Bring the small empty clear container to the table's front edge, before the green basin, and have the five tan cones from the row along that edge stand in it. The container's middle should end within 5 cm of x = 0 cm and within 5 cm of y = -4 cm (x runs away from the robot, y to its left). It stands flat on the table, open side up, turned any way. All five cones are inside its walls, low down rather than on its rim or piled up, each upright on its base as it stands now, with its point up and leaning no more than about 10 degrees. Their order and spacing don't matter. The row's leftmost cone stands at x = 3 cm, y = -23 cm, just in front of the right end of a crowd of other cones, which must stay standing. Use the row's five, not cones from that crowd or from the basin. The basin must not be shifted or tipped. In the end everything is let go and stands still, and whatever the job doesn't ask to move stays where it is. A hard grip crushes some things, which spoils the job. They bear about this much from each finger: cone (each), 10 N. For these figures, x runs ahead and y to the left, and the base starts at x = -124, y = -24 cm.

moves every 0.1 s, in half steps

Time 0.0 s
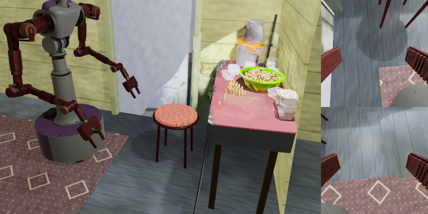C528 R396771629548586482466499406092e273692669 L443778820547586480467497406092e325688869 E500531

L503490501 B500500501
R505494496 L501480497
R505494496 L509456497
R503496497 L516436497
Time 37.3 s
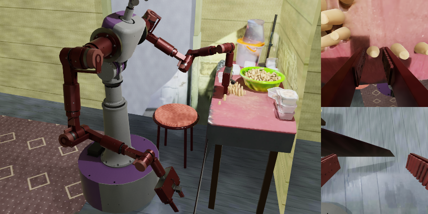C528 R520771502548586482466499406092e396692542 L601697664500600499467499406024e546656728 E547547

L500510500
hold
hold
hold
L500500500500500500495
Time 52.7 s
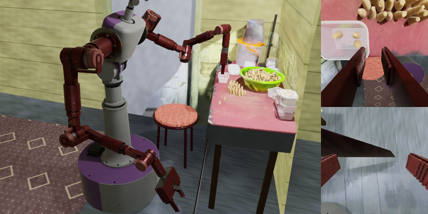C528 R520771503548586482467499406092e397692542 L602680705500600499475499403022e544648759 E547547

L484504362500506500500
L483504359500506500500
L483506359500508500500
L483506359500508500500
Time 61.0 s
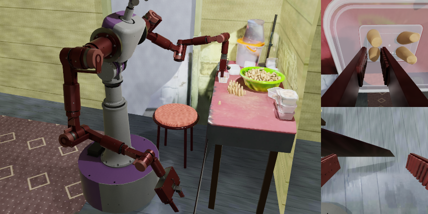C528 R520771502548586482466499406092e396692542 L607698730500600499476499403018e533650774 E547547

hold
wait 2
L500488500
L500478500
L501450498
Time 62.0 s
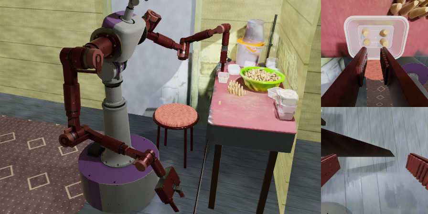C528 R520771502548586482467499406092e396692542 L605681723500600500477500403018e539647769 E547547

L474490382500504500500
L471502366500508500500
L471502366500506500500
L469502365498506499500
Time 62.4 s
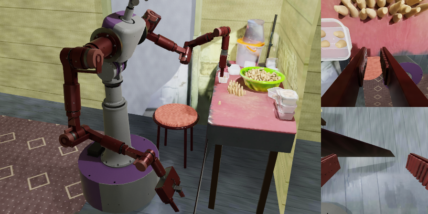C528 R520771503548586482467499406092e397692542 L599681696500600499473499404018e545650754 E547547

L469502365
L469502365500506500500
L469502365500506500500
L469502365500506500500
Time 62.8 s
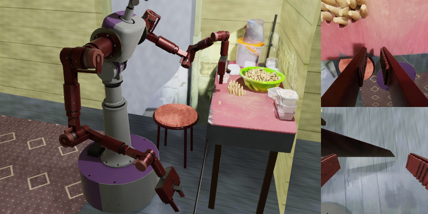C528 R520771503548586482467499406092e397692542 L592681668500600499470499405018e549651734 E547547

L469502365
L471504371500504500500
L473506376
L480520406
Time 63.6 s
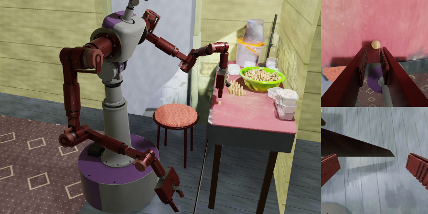C528 R520771502548586482466499406092e396692542 L585688635500600499468500405018e549649709 E547547

hold
hold
hold
L502512501500502500506
L501526503500502500506
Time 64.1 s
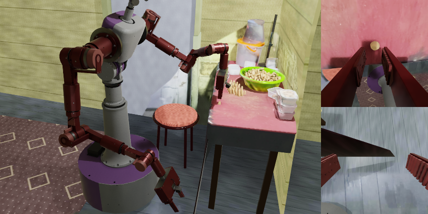C528 R520771502548586482466499406092e396692542 L585690634500600499467499406023e549650710 E547547

L500540500
L501548498
L501534498
L500520500
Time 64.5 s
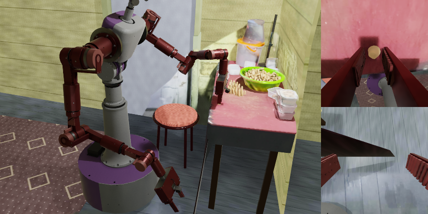C528 R520771502548586482466499406092e396692542 L585697634500600499467499406024e547653710 E547547

L500510500
hold
hold
hold
L500500500500500500495
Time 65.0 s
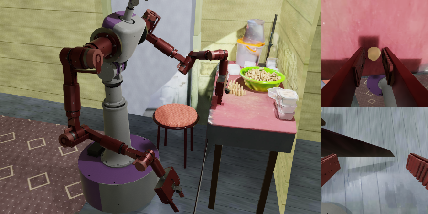C528 R520771502548586482466499406092e396692542 L586698634500600499467499406022e547653710 E547547

L500500500500500500495
L500500500500500500495
L500500500500500500495
L500502500500500500495
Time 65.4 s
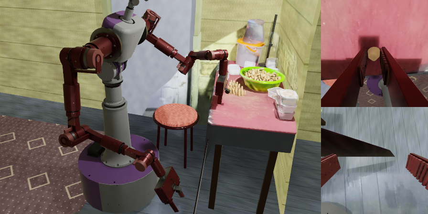C528 R520771502548586482466499406092e396692542 L586698634500600499467499406016e547653710 E547547

hold
hold
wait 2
L500482500
L500464500
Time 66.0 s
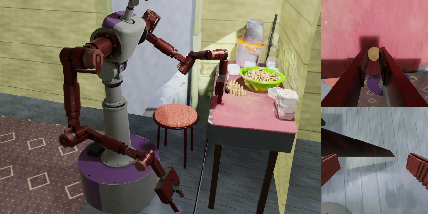C528 R520771502548586482466499406092e396692542 L586696634500600500467500406015e547652710 E547547

L501440507
L504424515
L507442514
L507464514
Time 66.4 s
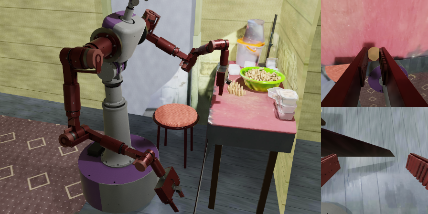C528 R520771502548586482466499406092e396692542 L586684636500600499466500406015e550648710 E547547

L503484508
hold
hold
hold
L504500515499508502500
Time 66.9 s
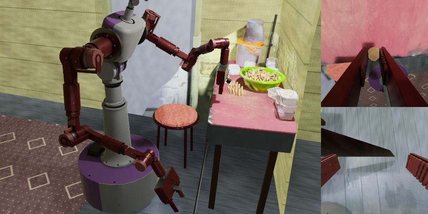C528 R520771502548586482466499406092e396692542 L586683637500600499465499406015e551647712 E547547

L509500528499514502500
L518500564500532500500
L525500592500548500500
L532500615500556500500
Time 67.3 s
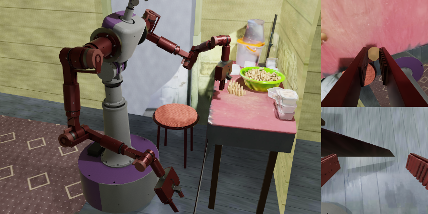C528 R519771502548586482466499406092e396692542 L591682652500600499439499420015e552647724 E547547

L533498626501564498500
L535498632501564498500
L535498632502564501500
L535498632502564501500
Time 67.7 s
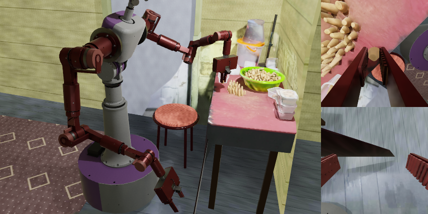C528 R519771502548586482466499406092e396692542 L598681679500600500408500461015e551644746 E547547

L536498630500564500500
L536496630500562500500
L534496631500562500500
L531500618500556500500e472488569
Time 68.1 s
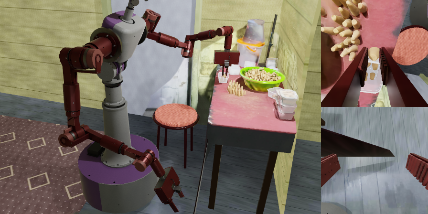C528 R519771502548586482466499406092e396692542 L605680706500600500400500509015e547639765 E547547

L527504608500546500500e474492556
L517514581500524500500
L509522560
L503520535
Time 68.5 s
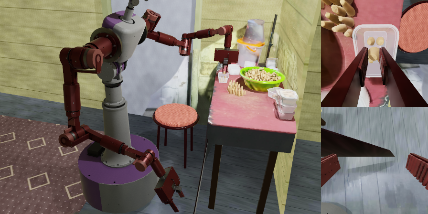C528 R520771502548586482467499406092e396692542 L608683721500600500403500525015e542639773 E547547

L501516521
L500508509
L498502504
L500502500
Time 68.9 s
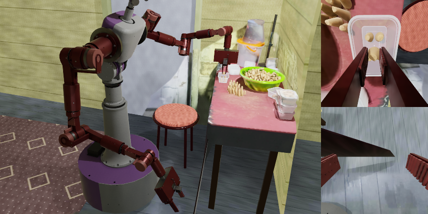C528 R520771502548586482467499406092e396692542 L608685723500600500403500524015e540639775 E547547

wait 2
L499512502
L500524504
L500540504
L499552506
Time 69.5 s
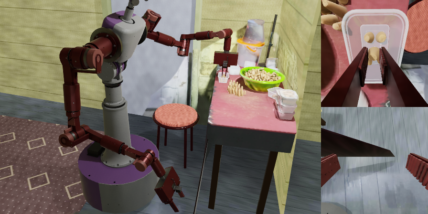C528 R520771502548586482467499406092e396692542 L609691724500600499403501524015e539641776 E547547

L497544505
L498530504
L499520502
L499516502
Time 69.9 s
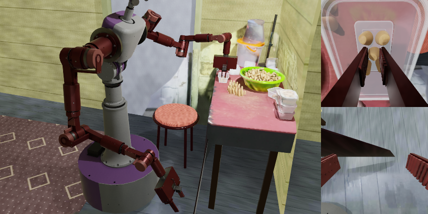C528 R520771502548586482467499406092e396692542 L608696724500600499403500524015e537642776 E547547

L499508502
hold
hold
hold
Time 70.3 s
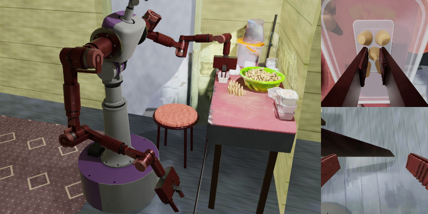C528 R520771502548586482467499406092e396692542 L608697724500600500403500524015e537643776 E547547

L500502500500498500505
L500502500500498500505
hold
hold
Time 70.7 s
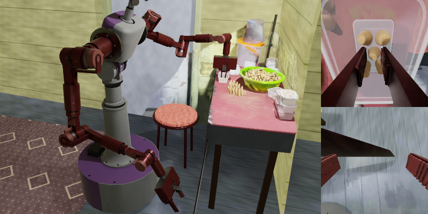C528 R520771502548586482467499406092e396692542 L608697724500600500403500524019e537642776 E547547

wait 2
L500488500
L500474500
L500442500
L502412501
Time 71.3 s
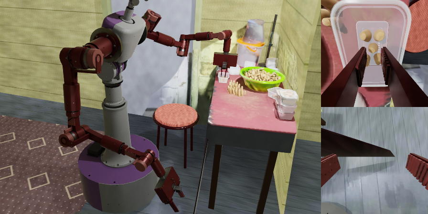C528 R520771502548586482467499406092e396692542 L608689725500600500403500524019e539640776 E547547

L507408512
L511414523
L511442523
L508466520
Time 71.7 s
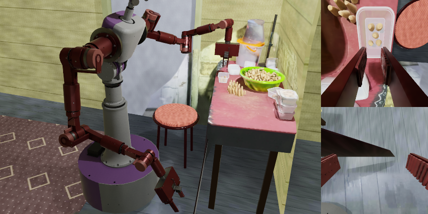C528 R520771502548586482467499406092e396692542 L610674729500600500403500524019e542635776 E547547

L504486511
L501496503
hold
hold
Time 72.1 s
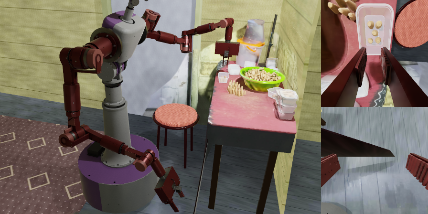C528 R520771502548586482467499406092e396692542 L610673730500600500403500523019e542634776 E547547

hold
hold
hold
hold
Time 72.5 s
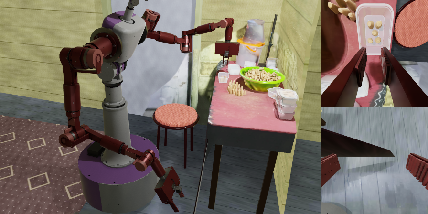C528 R520771502548586482467499406092e396692542 L610673730500600500403500523019e542634776 E547547

hold
hold
hold
hold
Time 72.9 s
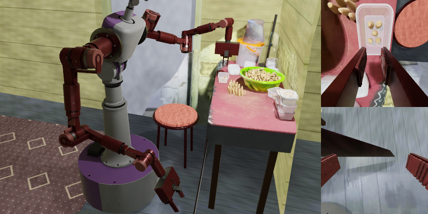C528 R520771502548586482467499406092e396692542 L610673730500600500403500523019e542634776 E547547

hold
hold
hold
hold
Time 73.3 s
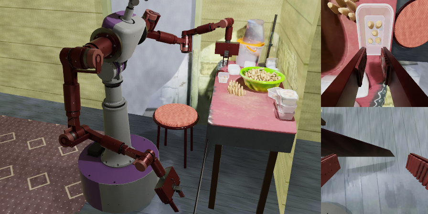C528 R520771502548586482467499406092e396692542 L610673730500600500403500523019e542634776 E547547

done
